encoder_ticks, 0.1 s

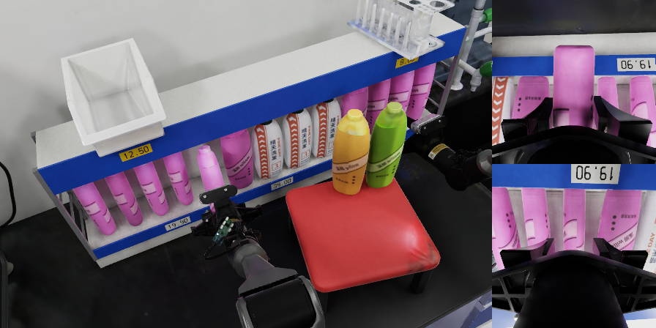R joints 2 117 -51 0 -58 1, 522 -277 163, 100 4 -5, -4 100 -1, 55. L joints -6 105 -58 -1 -11 0, 499 249 147, 86 -8 -51, 9 100 -1, 45. Camera -99 369 905, 67 -22 -71, -41 -91 -10
2074,3384,1470,2045,1385,2062,55,1984,3242,1392,2032,1919,2052,45

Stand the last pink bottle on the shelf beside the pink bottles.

2074,3384,1470,2045,1385,2062,54,1986,3282,1276,2061,1999,2024,34
